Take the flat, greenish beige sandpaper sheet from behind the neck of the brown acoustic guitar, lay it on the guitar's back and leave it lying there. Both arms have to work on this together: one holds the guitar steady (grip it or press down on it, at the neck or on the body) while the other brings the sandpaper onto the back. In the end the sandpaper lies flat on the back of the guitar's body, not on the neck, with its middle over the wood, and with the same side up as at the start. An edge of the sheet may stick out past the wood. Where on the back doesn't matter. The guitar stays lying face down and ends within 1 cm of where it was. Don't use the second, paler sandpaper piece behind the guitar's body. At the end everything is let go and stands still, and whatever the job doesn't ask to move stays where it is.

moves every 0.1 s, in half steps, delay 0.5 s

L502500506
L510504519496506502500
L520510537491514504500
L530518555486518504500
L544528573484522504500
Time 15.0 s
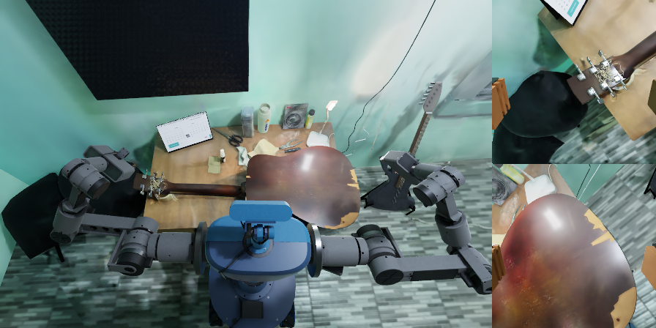C561 R632716369500583556578535447069 L388717372501583555577535446069

L556546587483528505500
L567564596482530503500
L578588602479532502500
L591614601479534502500
L602638596480536500500
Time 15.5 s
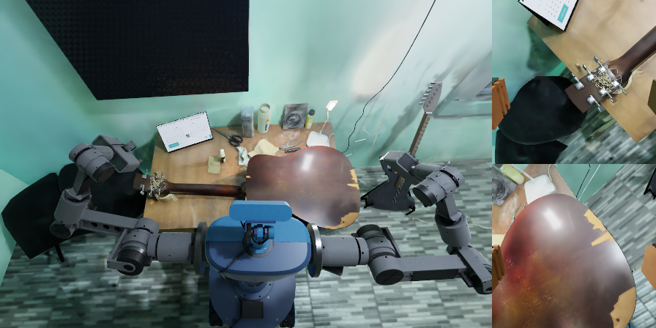C561 R631716369501583556578535448069 L393719382505587549569533435069

L606656581481536497500
L609668562483534496500
L610680540483532496500
L608678519484528494500
L601668498486526493500
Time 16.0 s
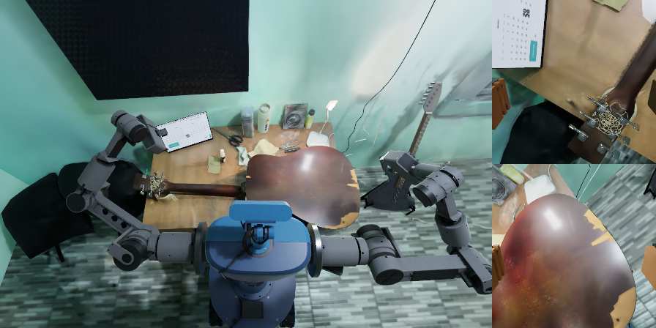C561 R631716369501583556578535448069 L414741408515594530544521413069

L588646487489522494500
L572620480491518495500
L553592477494512496500
L532554484497506497500
L512520493
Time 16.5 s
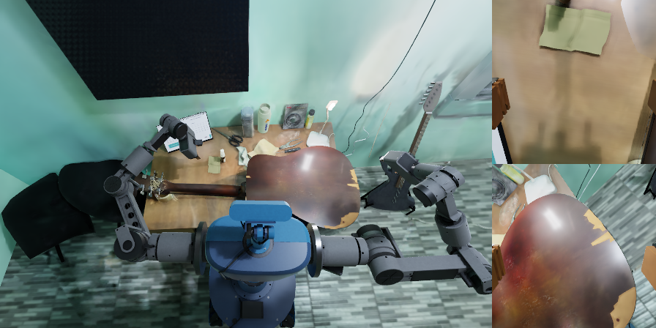C561 R631716369501583556578535448069 L442786421525596510517506402069

L502506499
hold
hold
hold
hold
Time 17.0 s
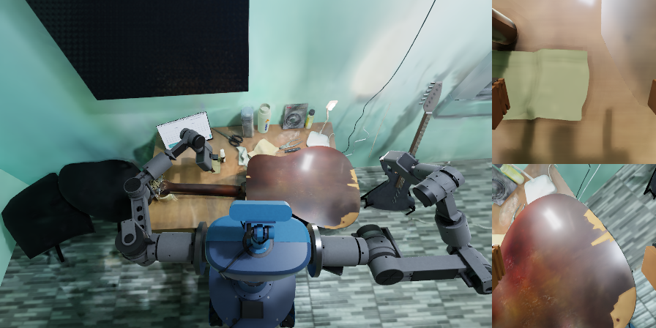C561 R631716369501583556578535448069 L456810417530596501505500400069

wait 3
R499502503499502498500
R497510514496504495500
R494522527491508493500
R490536537487512490500
R481550547486514487500
R471562556484514483500
R461578558484510483500
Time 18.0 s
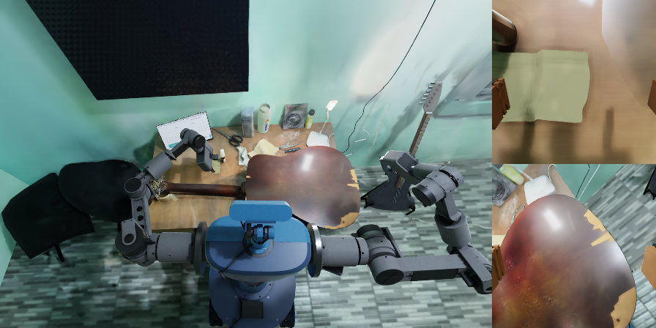C561 R631717369502583555578534447069 L457810417530595501505500400069

R446596558484506483500
R432610549484504483500
R419622539486500487500
R407630527487496490500
R400630510489492494500
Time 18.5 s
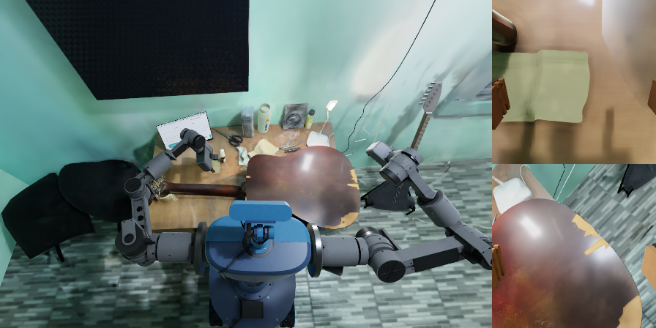C561 R626730382518588544573518434069 L457810417530595501505500400069

R395630494488490498500
R396620481490492502500
R405602471492492506500
R419582467492492506500
R438558472493494505500
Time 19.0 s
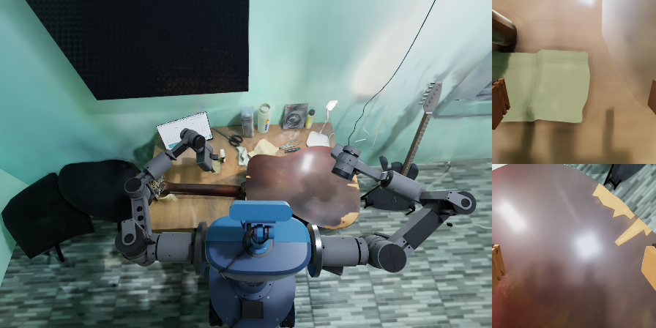C561 R606760392529590533573502431069 L457810417530595501505500400069

R462534482497496503500
R488512492
R497504499
hold
hold
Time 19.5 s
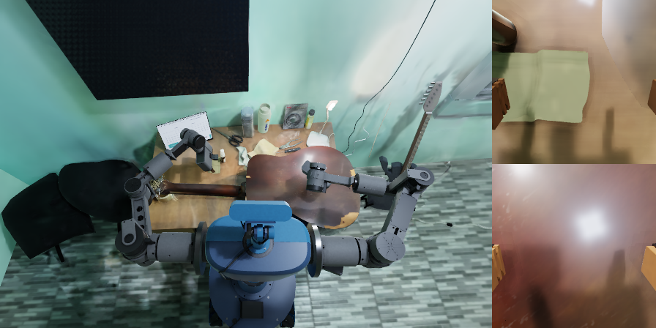C561 R582787387524593527577499436069 L457810417530595501505500400069

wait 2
R500502500
R500504500
hold
R500504500
R500504500
R500504500
hold
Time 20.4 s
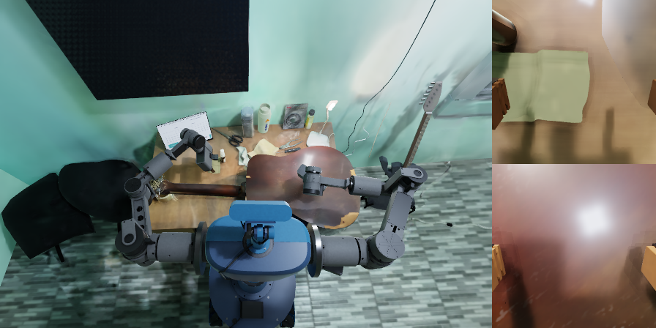C561 R578790385522594527578499437069 L457810417530595501505500400069

R499504498
R499504498
R500504500
hold
R500504500
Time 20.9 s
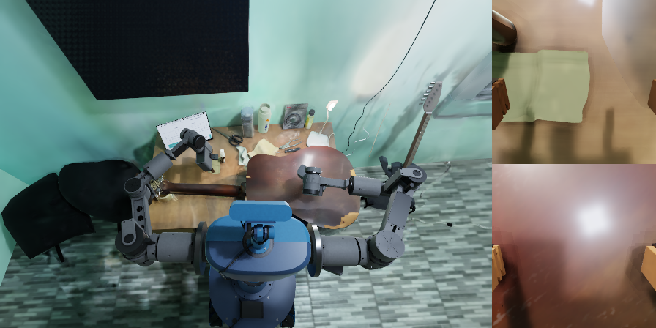C561 R578791385522594527578499437069 L457810417530595501505500400069

hold
R500504500
hold
R500504500
R500500500
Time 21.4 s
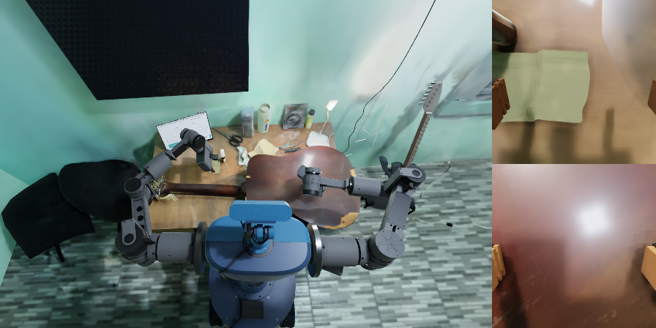C561 R578792385523594527578499437069 L457810417530595501505500400069

R500500500
hold
R500498500
R499498498
hold
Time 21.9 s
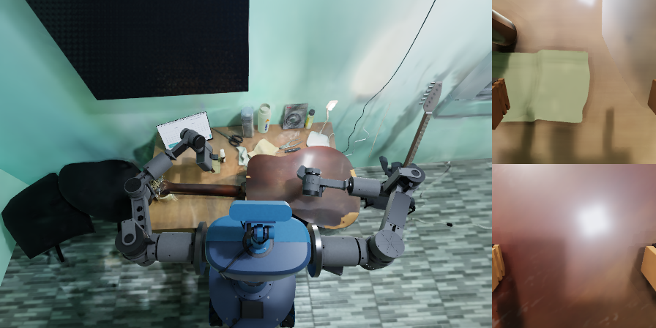C561 R578793385523594527578499437069 L457810417530595501505500400069

hold
R500502500
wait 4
L499530498500504500500
L493586494500508500500
L491596489500508500500
L495548489
L500510496
hold
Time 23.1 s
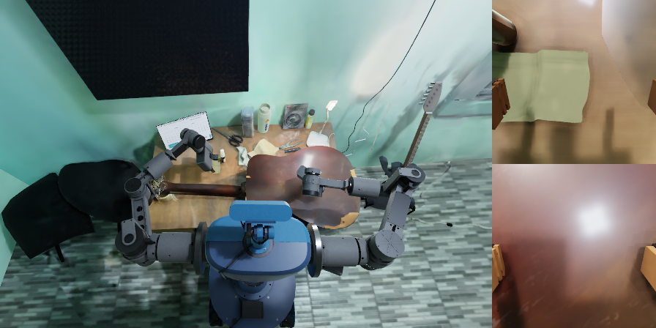C561 R578793385523594527577500437069 L457811417530595501504500400069

hold
hold
L501502502500500500472
L500504500498500501472
L500504500500500500491
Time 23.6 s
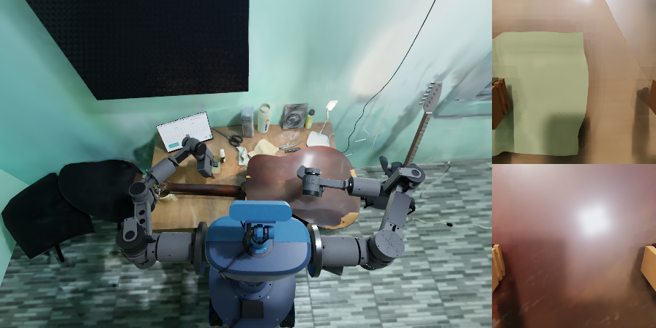C561 R578793385523594527577500437069 L455825416530595500500500400069

hold
L500504500
L500504500
L500504500
L500506500
L500504500
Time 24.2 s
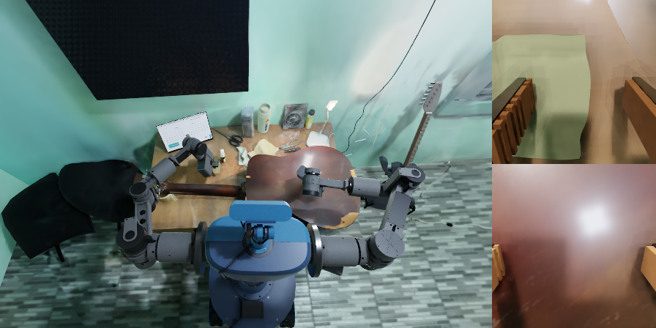C561 R578793385523594527577500437069 L456825416530595500499500400043

L500500500
hold
hold
hold
L500500500500500500460
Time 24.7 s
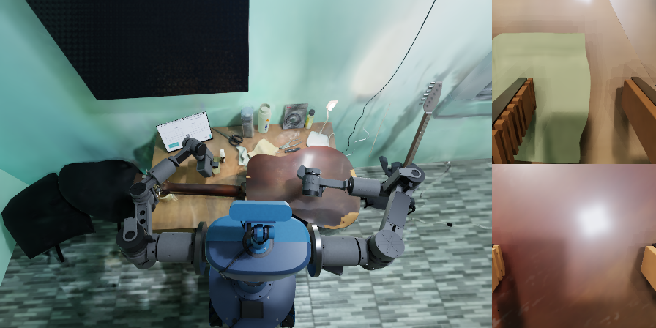C561 R578793385523594527577500437069 L456826416530595500500500400042

L500502500500500500460
L500502500500500500484
L498502501500500500493
L500498500500500500493
L500500500500500500493
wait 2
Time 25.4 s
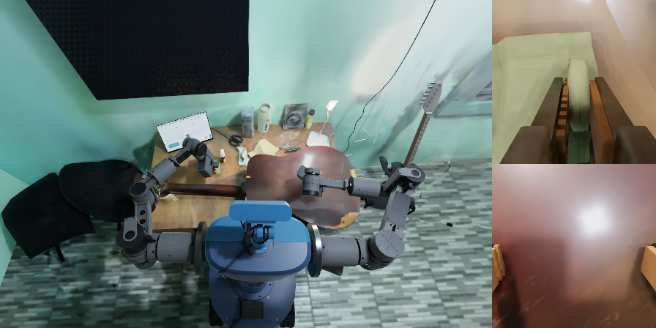C561 R578793385523594527577500437069 L456826416530595500499500400009

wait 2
L498472496
L499446492
L495418489500494500493
L494400485501488497493
L496394486501482497493
L500394489501478497493
L517396488503478497493
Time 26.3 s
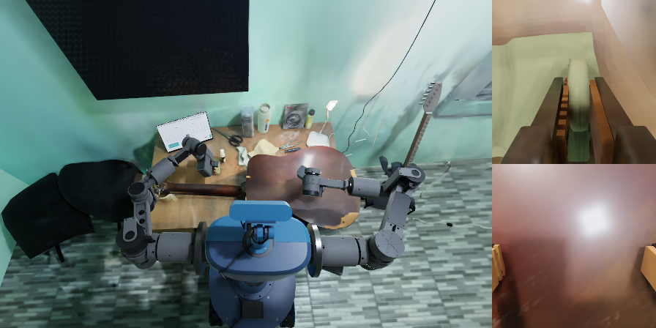C561 R578793385523594527577500437069 L456823415530596500499501400009

L531402491503476497493
L553412497501476497493
L572424500501478497493
L583434502503480497493
L590440503503478497493
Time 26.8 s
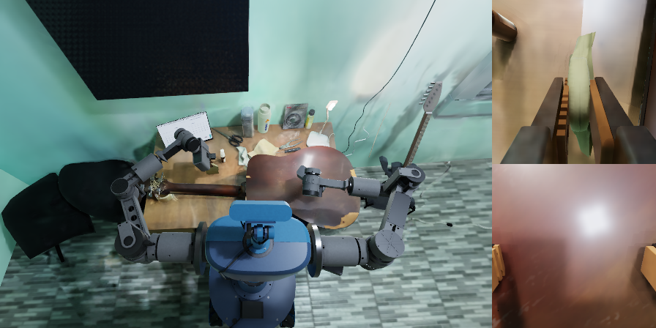C561 R578793385523594527577500437069 L456796411531595505515501401009

L592444502501478497493
L593446504501478497493
L593444504503478497493
L592444502501478497493
L579452501501482497493
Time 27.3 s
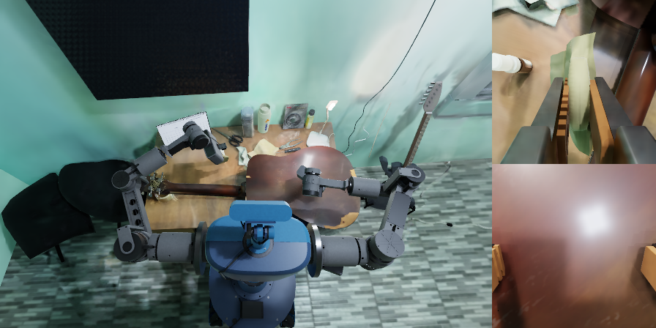C561 R578793385522594527577500437069 L473775411532594514538501408008

L570460501502484499493
L554472499502488499493
L540480496499492498493
L520488500
L506498499
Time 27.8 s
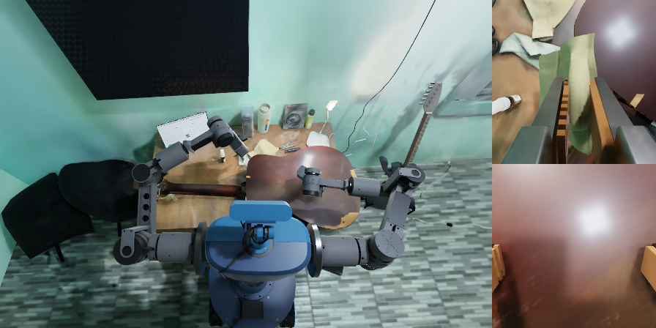C561 R578793385522594527577500437069 L497760412531593522558500418008

hold
hold
hold
hold
hold
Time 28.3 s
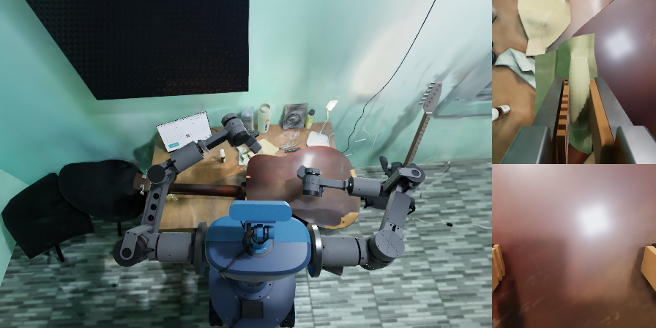C561 R578793385522594527577500437069 L508753412530592525565500424008

hold
hold
hold
hold
hold
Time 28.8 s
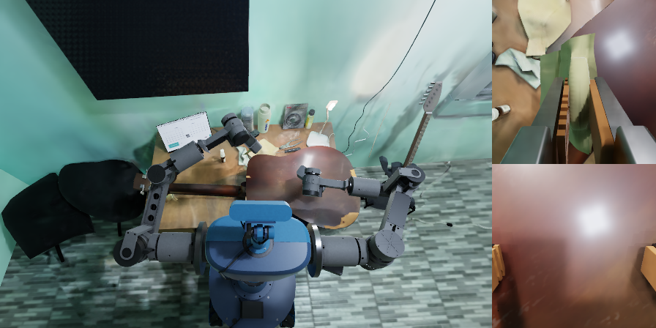C561 R578793385522594527577500437069 L508753413530592525565500424008

hold
hold
R500502500
hold
hold
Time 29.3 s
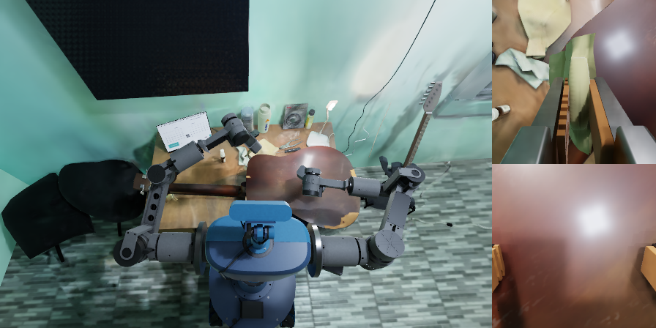C561 R578793385522594527577500437069 L508753413530592525565500424008

hold
hold
hold
hold
hold
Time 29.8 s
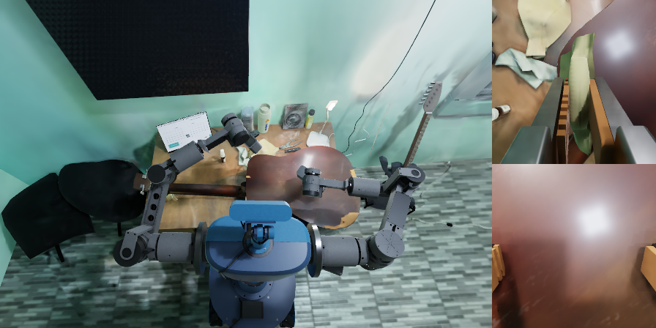C561 R578793385523593527578500437069 L508753413530592525565500424008

L508520492501500502493
L531572470501496506493
L562620437499496509493
L589640402501502506493
L599626380501504497493
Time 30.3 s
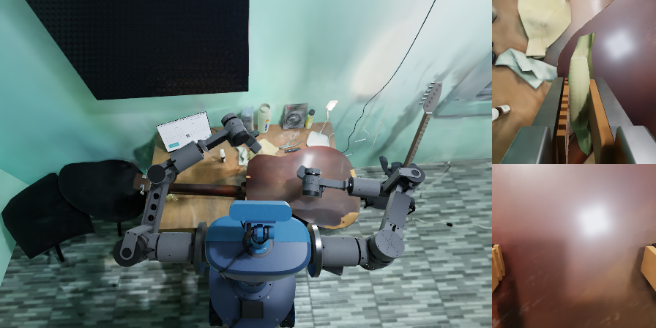C561 R578793385523593527578500437069 L508753413530592525565500424008

L591590381501506493493
L561550418499506494493
L526518463
L504504494
hold
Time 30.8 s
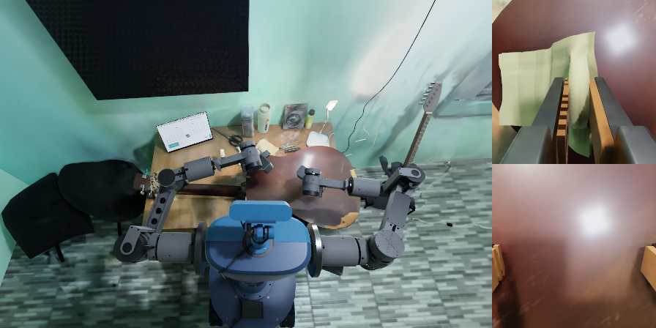C561 R578793385523593527578500437069 L522779397526593526567502426008

hold
hold
L500500500500500500515
L500500500500500500515
L500500500500500500505
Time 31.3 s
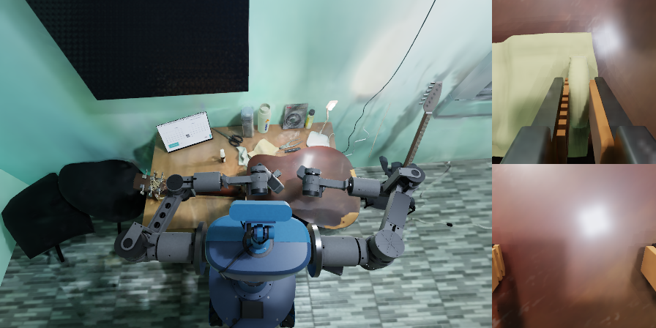C561 R578793385523593527578500437069 L533788382530592525564500423008

hold
hold
hold
R500496500 L498488496500500500517
R500490500 L496476495500500500518
R500486500 L494474496
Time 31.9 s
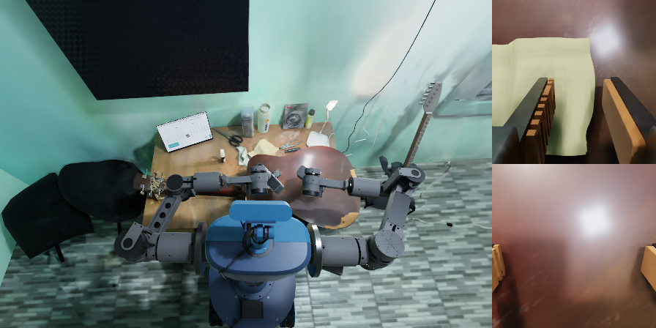C561 R578793385523593527578500437069 L533788382530592525564500423023

R502486499 L494474496
R502492499 L495480498
R512454497 L487448490500500500510
R523414492 L479410481500500500510
R525412494 L479408487
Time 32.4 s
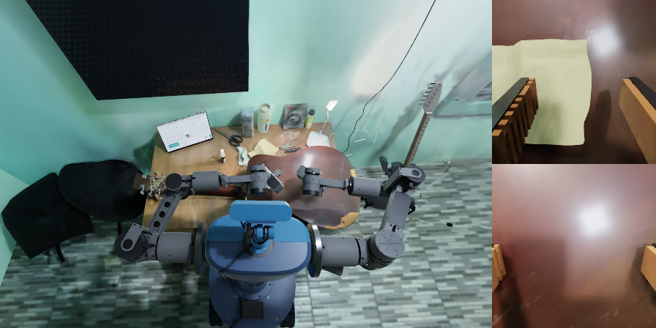C561 R578792385522594527577500437069 L533786382530592525564500423040

R521424493 L482426488
R512460497 L491460493
R504490500 L498490501
hold
hold
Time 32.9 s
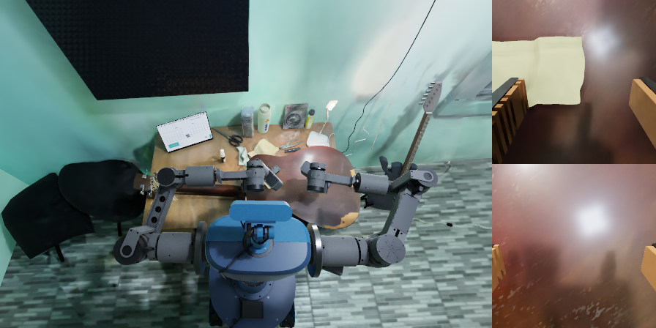C561 R581780384522594527578500437069 L529770379530592525564500423050

hold
hold
hold
hold
hold
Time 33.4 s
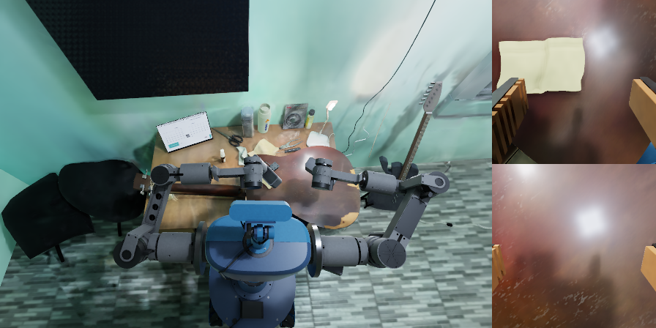C561 R583772383522594527577500437069 L527763378530592525565500424050

hold
hold
hold
hold
hold
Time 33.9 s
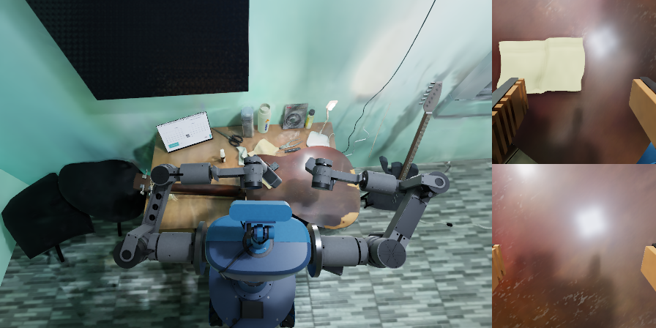C561 R583772383522594527577500437069 L527763378530592525565500424050

hold
hold
hold
hold
hold
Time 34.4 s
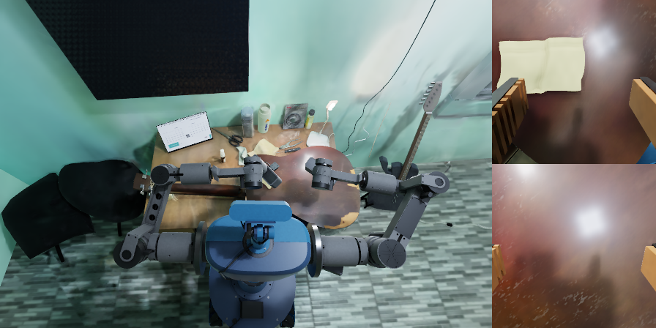C561 R583772383522594527577500437069 L527763378530592525565500424050

done
